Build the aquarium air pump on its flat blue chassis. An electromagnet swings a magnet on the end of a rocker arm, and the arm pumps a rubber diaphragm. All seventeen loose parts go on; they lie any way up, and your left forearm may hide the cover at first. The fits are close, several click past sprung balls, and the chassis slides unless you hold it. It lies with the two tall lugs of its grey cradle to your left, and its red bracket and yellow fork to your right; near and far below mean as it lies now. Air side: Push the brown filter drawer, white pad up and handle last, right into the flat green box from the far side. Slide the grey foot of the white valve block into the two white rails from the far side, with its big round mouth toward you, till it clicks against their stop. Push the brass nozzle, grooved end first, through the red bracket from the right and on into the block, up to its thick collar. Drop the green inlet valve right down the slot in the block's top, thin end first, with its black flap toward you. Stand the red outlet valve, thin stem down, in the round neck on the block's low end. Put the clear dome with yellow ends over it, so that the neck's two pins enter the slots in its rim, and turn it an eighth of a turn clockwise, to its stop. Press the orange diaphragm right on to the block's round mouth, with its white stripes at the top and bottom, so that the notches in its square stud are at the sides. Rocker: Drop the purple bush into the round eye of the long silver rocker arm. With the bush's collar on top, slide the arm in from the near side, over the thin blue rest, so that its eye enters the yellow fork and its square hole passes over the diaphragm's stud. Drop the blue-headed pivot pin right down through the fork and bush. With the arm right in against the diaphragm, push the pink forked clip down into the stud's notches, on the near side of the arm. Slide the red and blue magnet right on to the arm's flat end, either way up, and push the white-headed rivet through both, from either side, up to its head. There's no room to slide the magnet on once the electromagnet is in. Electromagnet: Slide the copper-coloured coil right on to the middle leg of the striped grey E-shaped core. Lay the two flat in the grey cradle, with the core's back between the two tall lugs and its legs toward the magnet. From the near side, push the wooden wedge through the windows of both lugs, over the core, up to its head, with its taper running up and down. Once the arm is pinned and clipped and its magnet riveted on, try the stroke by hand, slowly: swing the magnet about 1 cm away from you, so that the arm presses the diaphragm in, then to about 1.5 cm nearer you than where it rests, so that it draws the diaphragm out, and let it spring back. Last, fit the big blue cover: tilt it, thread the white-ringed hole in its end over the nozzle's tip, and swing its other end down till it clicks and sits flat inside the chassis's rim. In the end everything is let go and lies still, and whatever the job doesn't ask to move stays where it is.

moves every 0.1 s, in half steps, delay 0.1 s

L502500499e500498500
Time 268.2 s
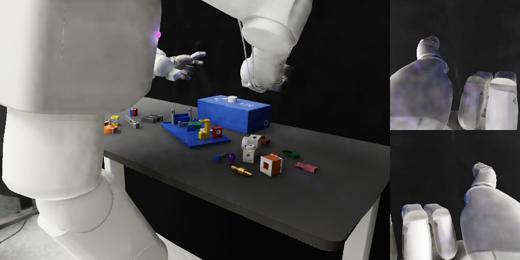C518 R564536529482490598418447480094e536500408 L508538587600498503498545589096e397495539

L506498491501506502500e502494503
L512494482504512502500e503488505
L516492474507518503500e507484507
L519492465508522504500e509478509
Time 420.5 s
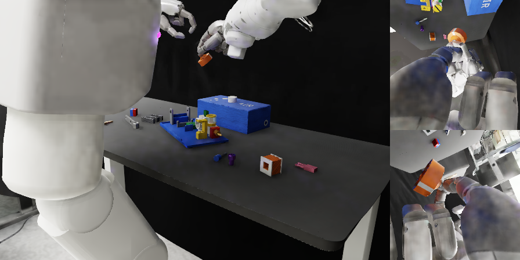C518 R502526522439573531479523405003e542484406 L493515537549585483587451506019e379453543

L502712486484466550500e595558514
L485718469490466551500e595570507
L472698456495472548500e584572497
L469652453496482537500e565564491
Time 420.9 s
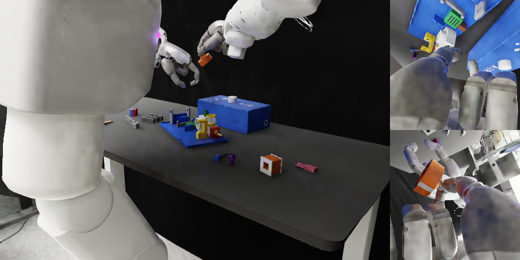C518 R502526522439573531479523405003e542484406 L492559534520597484593486534019e397464545

L479590466499490523500e538540491
L490534485500496507500e514516495
L498506497
L501500502
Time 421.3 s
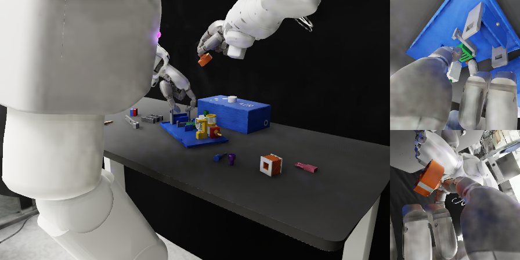C518 R502526522439573531479523405003e542484406 L488575529507598484592499540019e404472544

hold
hold
R492516499497498495500e500500507
R470560492489490481500e499498523
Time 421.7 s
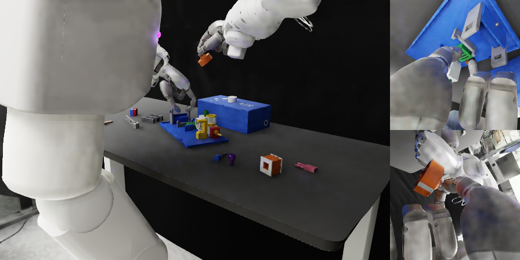C518 R502527521440574531479523405003e542484408 L488575529508599485592499540019e404472544

R447606481482482464500e497496544
R441636468480474448500e495492559
R449646455483466438500e491488570
R466638448487462433500e486484571
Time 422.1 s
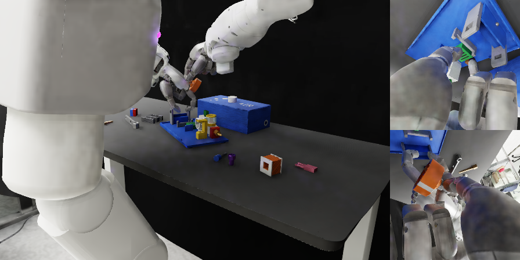C518 R492552515464593512501513401003e541483417 L488575529508598484592499540019e404472544

R488618448493460434500e484482568
R505592455499462442500e483480559
R511562468502470454500e485484545
R509532481503482473500e490490527
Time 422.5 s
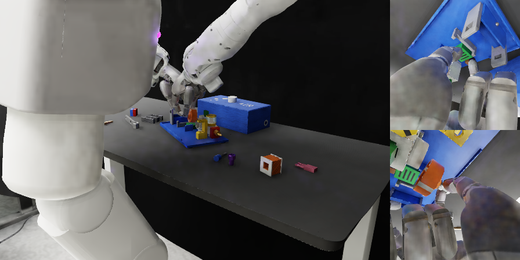C518 R490576505509600504533501406003e538479430 L488575529508598484592499540019e404472544

R504510495501494492500e497494510
hold
hold
hold
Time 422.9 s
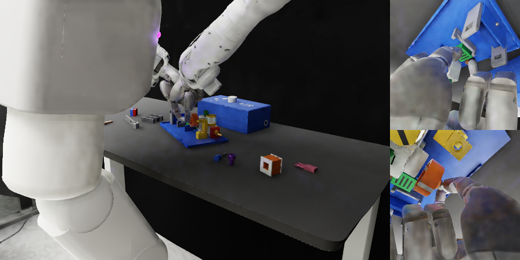C518 R491579503516599505538499407003e537478433 L488575529508598484592499540019e404472544

hold
L500500500500500500540
L499502498500500500540
L499510498500500500532
L499516498500500500516
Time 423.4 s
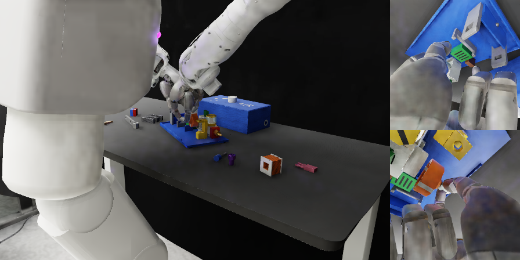C518 R491579503516599505538499407003e537478433 L488576529508598484592499540060e405473544

L499516498500502503507
L499516498
L499514496
L499510496
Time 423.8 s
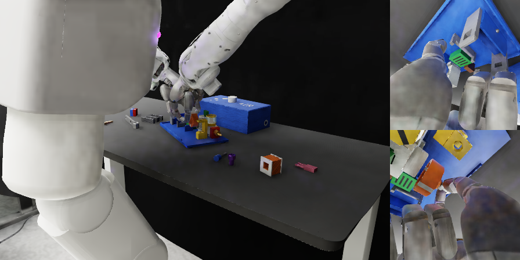C518 R491579503516599505538499407003e537478433 L488580529506599484592500540071e406475543

L499510498
L500510500
L500510497
L500508497
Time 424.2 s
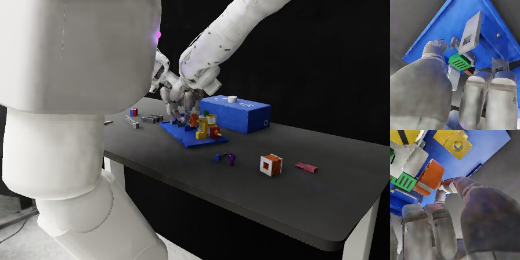C518 R491579503516599505538499407003e537478433 L488581529506599484592500540071e407476543

L499506498
L500506497
L500506497
L499506498
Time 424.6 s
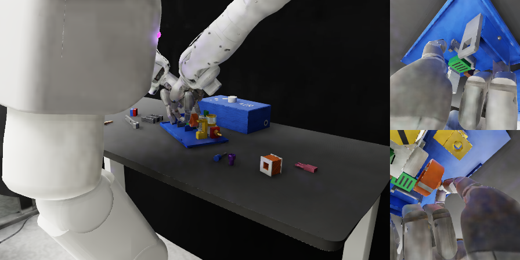C518 R491579503516599505538499407003e537478433 L488583529506599484592500540071e407477543

L499506498
L500506497
L500506497
L500506497
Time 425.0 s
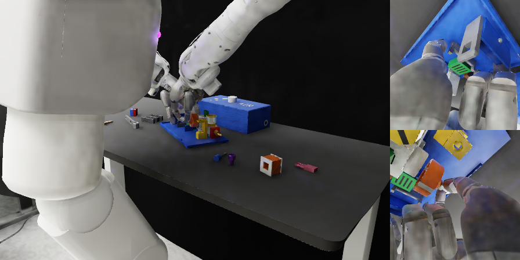C518 R491579503516599505538499407003e537478433 L488584528506599484592500540071e408478542

L502508499
L500508500
L499504498
L500500497500500500460
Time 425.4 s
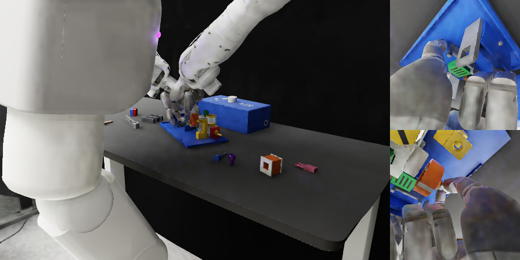C518 R491579503516599505538499407003e537478433 L488585528506599484592500540071e408479542

L500500497500500500460
L500500500500500500460
L500500500500500500460
L499500498500500500460
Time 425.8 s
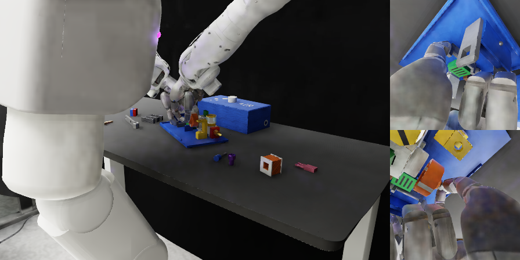C518 R491579503516599505538499407003e537478433 L488585528506599484592500540058e408479542

L500502500
L500502500
hold
hold
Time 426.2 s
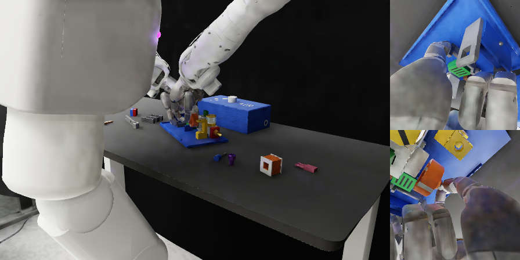C518 R491579503516599505538499407003e537478433 L488585528506599484592500539058e408479542

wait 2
R500504500497498500500
R500508500495498496500
R502508499
R502508499494500499500
R499508498494500499500
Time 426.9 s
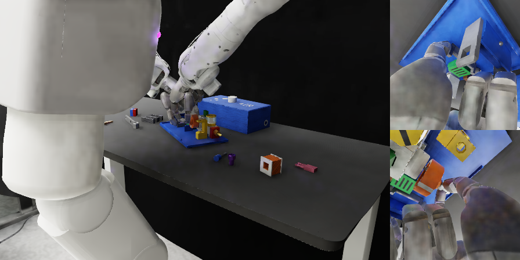C518 R491580503518598503538496408003e537478435 L488585528506599484592500539058e408479542

R499508498496500498500
R502506499
R499504498497500500500
R499506498494500499500
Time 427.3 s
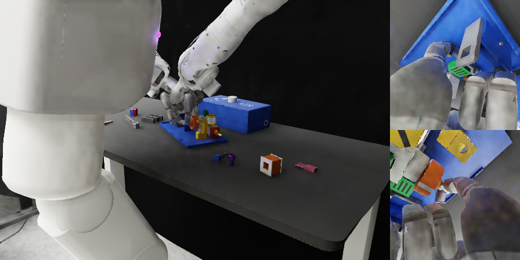C518 R491581503519598500538493408003e536479436 L488585528506599484592500539058e408479542

R502508499494498499500
R500506500
R502504499497500500500
R504504499
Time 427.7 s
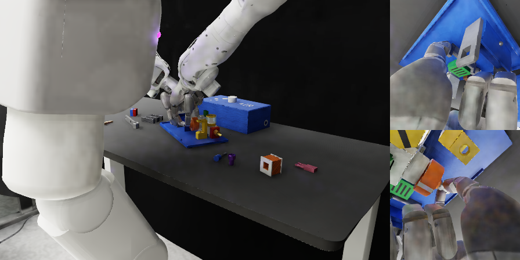C518 R492583503519598498538490408003e535479437 L488585528506599484592500539058e408479542

hold
R503502500
R504500502
R506500501
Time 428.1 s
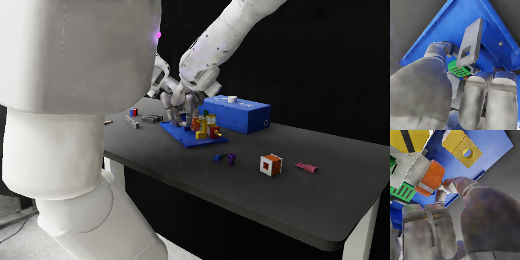C518 R493583504519598497538490408003e535479437 L488585528506599484592500539058e408479542

hold
hold
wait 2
R500500500499500498500
hold
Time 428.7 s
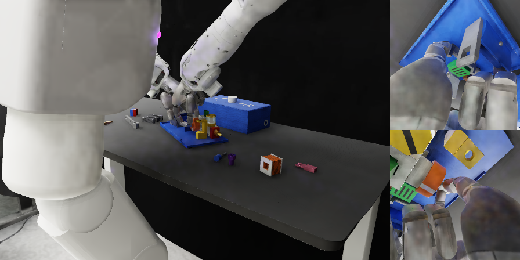C518 R493583504519598497538489408003e535479437 L488585528506599484592500539058e408479542

R500500500497500500500
hold
R500500500
R500502500499500498500
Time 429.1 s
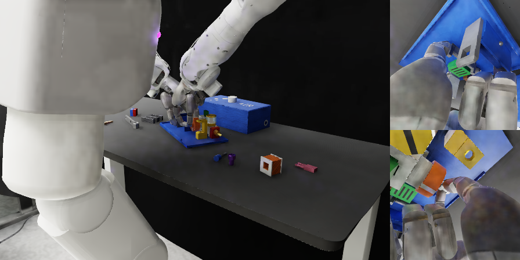C518 R493583504520598496538488408003e535479438 L488585528506599484592500539058e408479542

R500500500
R502500499497500500500
hold
hold
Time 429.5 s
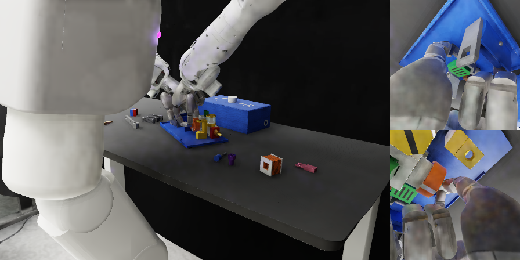C518 R493583504520598495538487408003e535479438 L488585528506599484592500539058e408479542

R503500500
R507500503
R506500501
hold
hold
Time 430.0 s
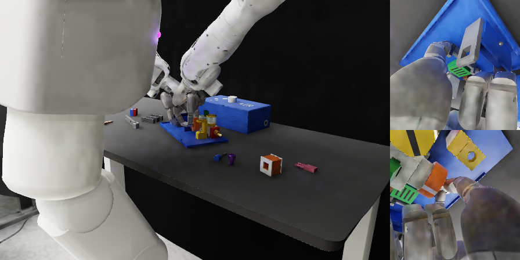C518 R494583504520598495538487408003e535479438 L488585528507599484592500539058e408479542

hold
hold
hold
R502498499
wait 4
R502500499
R503498500
R504498502
R504500502
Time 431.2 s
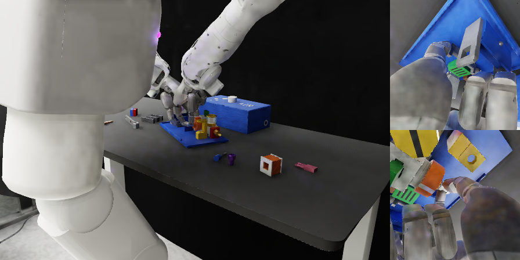C518 R495583504521598494538487408003e535478438 L488585528507599484592500539058e408479542

hold
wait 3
R501498502
R505498504
R508500504
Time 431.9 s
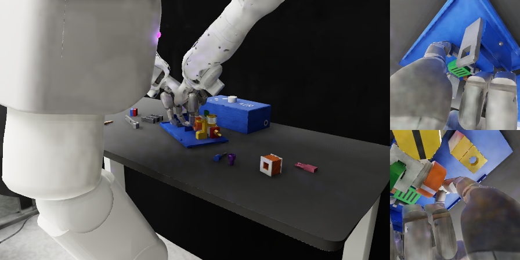C518 R495583504520598494538487409003e535478438 L488585528507599484592500539058e408479542

R505500504
R504498502
R504498502
R507498503
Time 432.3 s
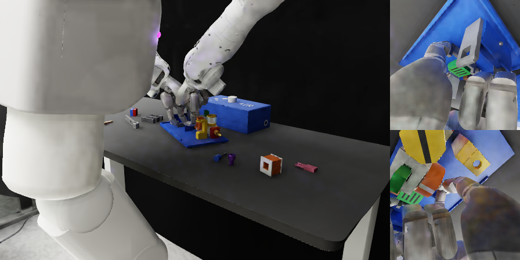C518 R497583505520598494538487408003e535478438 L488585528507599484592500539058e408479542

R505498504
R501500502
R496500501
R494498499
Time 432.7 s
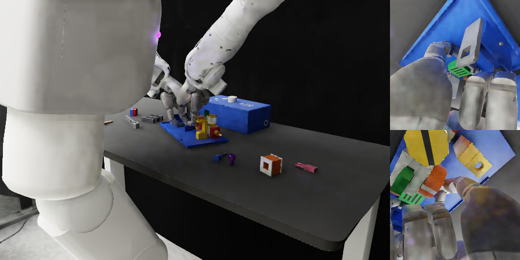C518 R497583505520598494538487408003e535478438 L488585528507599484592500539058e408479542

hold
hold
hold
hold
R500500500499500498518 L500502500500500500516
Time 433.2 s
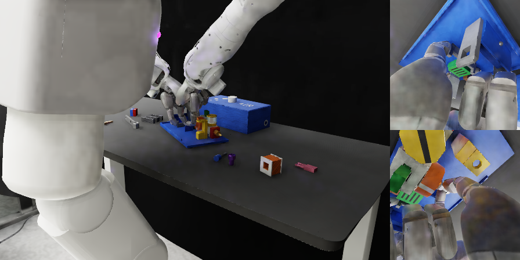C518 R496583505520598494538487408003e535478438 L488585528507599484592500539058e408479542

R498500501499500498518 L500502500500500500516
R498500501500500500510 L498502501500500500513
hold
R499496498 L500492500
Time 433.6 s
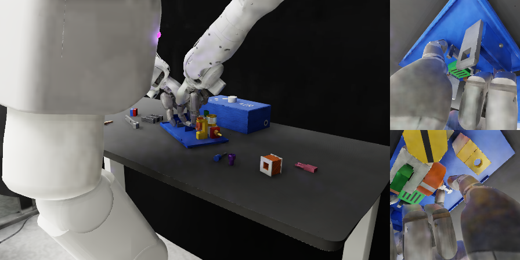C518 R496582505521598494538486408016e535478438 L488586528507599484592500540069e408479542

R497490500 L501484502
R498480501 L501478504
R498474501 L498474504
R498474501 L499474506
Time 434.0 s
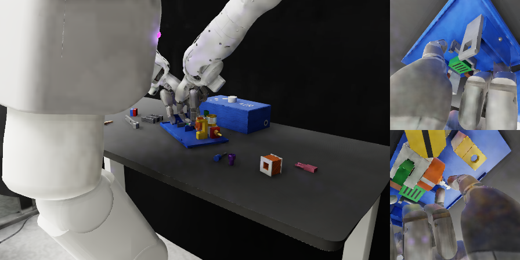C518 R496579505521598494538486408016e535476437 L488582528507599484592500539069e407477543

R497476500 L501478504
R497476500500500500517 L500478503
R498474501500500500517 L498476504
R498474501500500500508 L499478506
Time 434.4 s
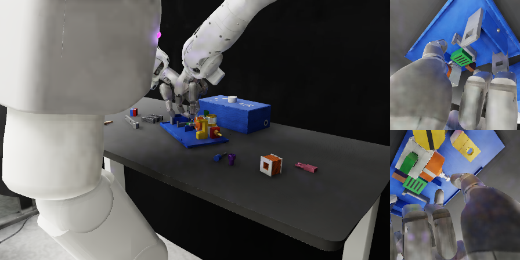C518 R495574505521598494538487408028e536473436 L488577529507599484592500539069e405473544

R497486500 L501488504
hold
hold
hold
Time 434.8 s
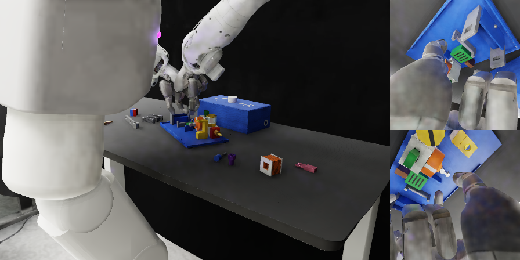C518 R495571505521598494538487408032e537472435 L488575529507599484592500540069e404472544

R494504495497502507500e502508496
R476510483494510523500e510526476
R458512468495520545500e516550447
R454510459495530559500e520564420
R465504454497538568500e514570398
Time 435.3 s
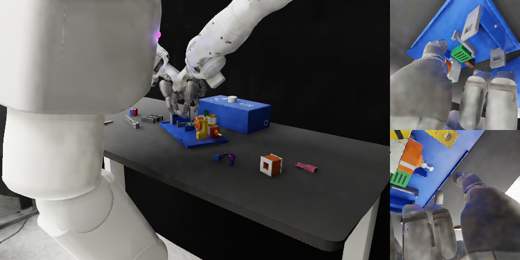C518 R488573501495599491530493405032e539479426 L488575529507599484592500539069e404472544

R489498449499546572500e507566378
R523492445503552567500e496554366
R553492440506554554500e488534364
R578494433507552541500e481512372
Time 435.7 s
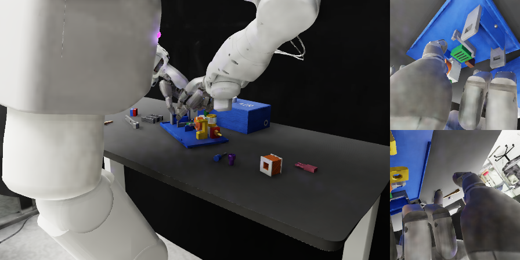C518 R489571490444583505495502400032e540491401 L488575529507599484592500539069e404472544

R587494429507548531500e478496388
R584496431507542520500e478484410
R567498443504530509500e483480434
R541498464501516504500e489486464
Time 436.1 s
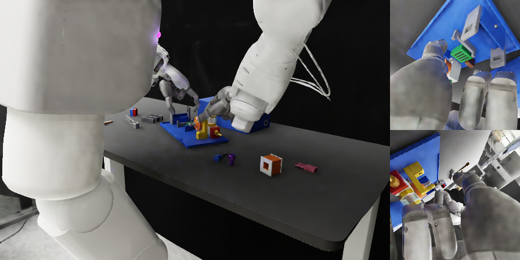C518 R507569477434569530461504408032e536491379 L488575529507599484592500539069e404472544

R514500485e496494488
hold
hold
hold
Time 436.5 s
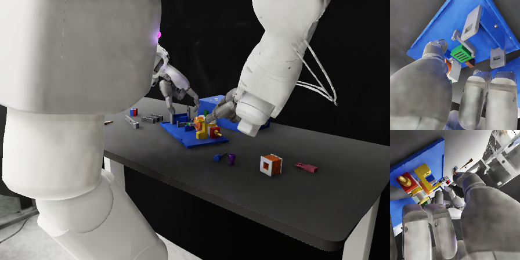C518 R510569473435568534457503410032e534489374 L488575529507599484592500539069e404472544

hold
R500500497500502500500e498500497
R505506489500510500500e494500487
R512514475500520500500e487498475
R517520461498528501500e483494465
R523524449496534501500e481490459
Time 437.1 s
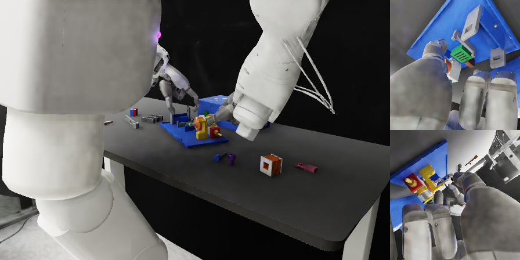C518 R512570470439568541447504415032e533489371 L488575529507599484592500539069e404472544

R528524439493538500500e480482458
R531522429492538499500e481476459
R531518427490536497500e485470464
R529514426489532495500e488466472
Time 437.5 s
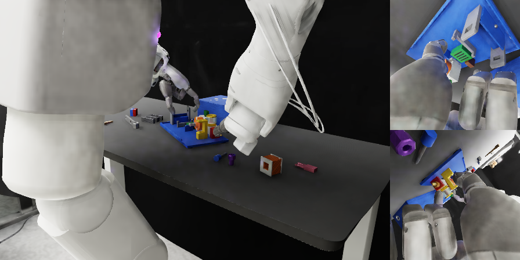C518 R519574457454571554425501434032e529485363 L488575529507599484592500539069e404472544

R526510433489528495500e492468479
R520508442490524497500e495472486
R513504456493518497500e499478491
R509502474496510498500e499488496
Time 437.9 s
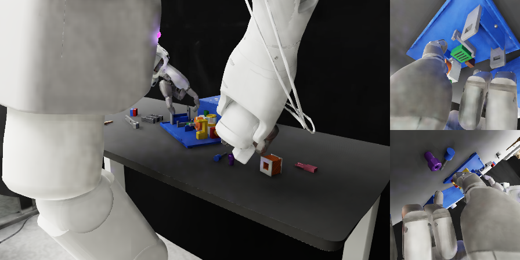C518 R524576444467576557413500450032e527479359 L488575529507599484592500539069e404472544

R503502490e499496498
hold
hold
hold
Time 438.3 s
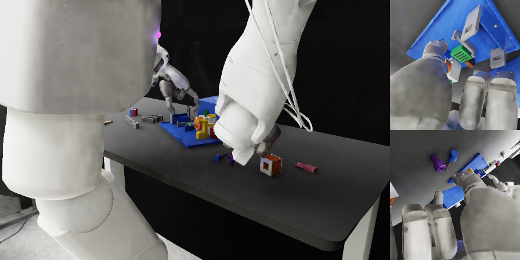C518 R525576442470576557412500453032e527478358 L488575529507599484592500539069e404472544

hold
R498510504
R494520509
R494524512
R494518509
R494518509
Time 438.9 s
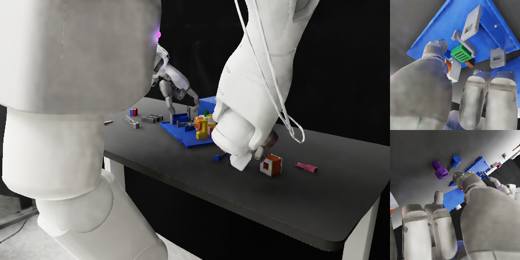C518 R524580443470576557412500453032e526482358 L488575529507599484592500539069e404472544

R495524511
R496516508
R495514506
R496518508
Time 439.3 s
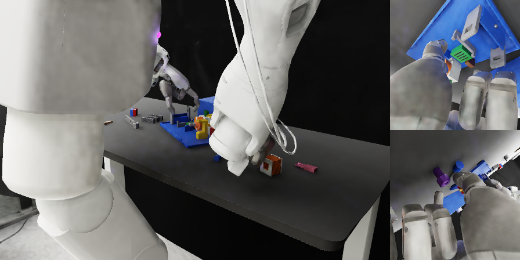C518 R523584445470576557412500453032e525487359 L488575529507599484592500539069e404472544

R497514507500498500493
R498510504500498500493
R497504502
R498502501
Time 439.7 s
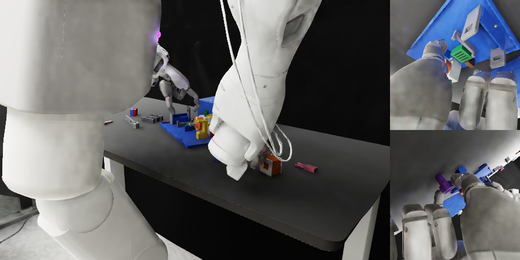C518 R523587446469576557412500452027e524490359 L488575529507599484592500539069e404472544

R500502500500500500474e490506492
R500500500500500500474e490504492
R495502496498500501486
R499502498500500500486
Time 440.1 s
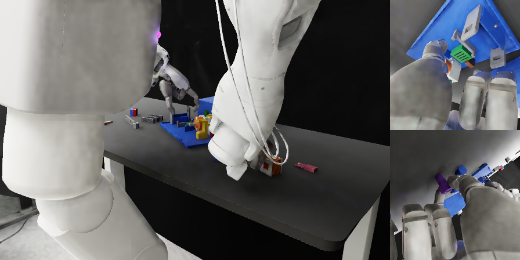C518 R523587446469576557412500452017e523490358 L488575529507599484592500539069e404472544

R502502499500500500486
hold
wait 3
R500490500
R500480500
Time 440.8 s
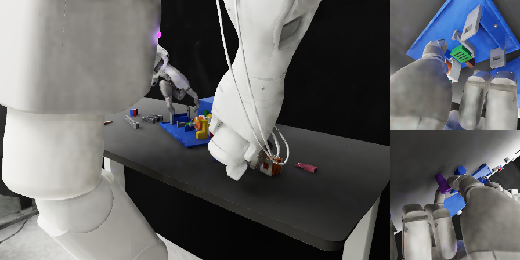C518 R522586446469576557412500452017e523490359 L488575529507599484592500539069e404472544

R502474499
R502472499
R503472500
R503480500
